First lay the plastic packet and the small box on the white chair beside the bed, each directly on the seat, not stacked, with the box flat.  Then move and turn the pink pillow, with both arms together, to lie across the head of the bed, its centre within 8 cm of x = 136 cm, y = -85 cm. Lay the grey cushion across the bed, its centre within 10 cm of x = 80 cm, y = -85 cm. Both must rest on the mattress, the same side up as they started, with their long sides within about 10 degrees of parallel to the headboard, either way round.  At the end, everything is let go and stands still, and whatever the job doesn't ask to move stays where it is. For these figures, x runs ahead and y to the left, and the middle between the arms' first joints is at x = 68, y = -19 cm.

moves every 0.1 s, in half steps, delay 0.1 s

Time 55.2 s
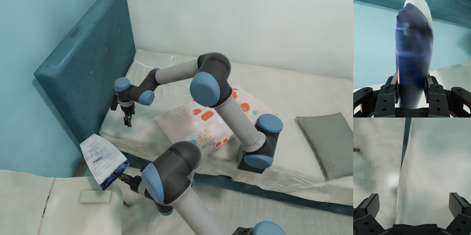C552 R431777457500600500511500599085 L421774372414524545530595507028

L490514470499486501490
L484530435496472501490
L480550394494456503490
L480566354491440503490
L488578319490428504490
L499580294489420506490
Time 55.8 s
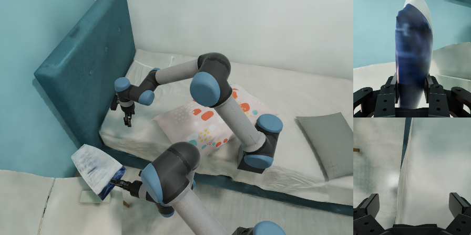C552 R431777457500600500511500599085 L418778360407523529527596510028

L516576280489416508490
L532568281489418508490
L545558297490424510490
L548546327490434510490
L542534369491450508490
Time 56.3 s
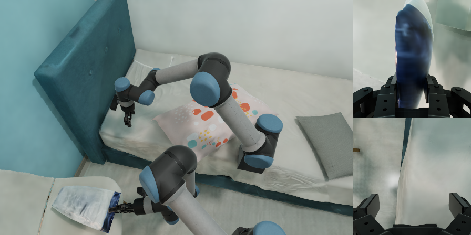C552 R431777457500600500511500599085 L421789326403519484516597515027

L531524414493468504490
L520518449496482501490
L512514475497492500490
L507510487
L504510493
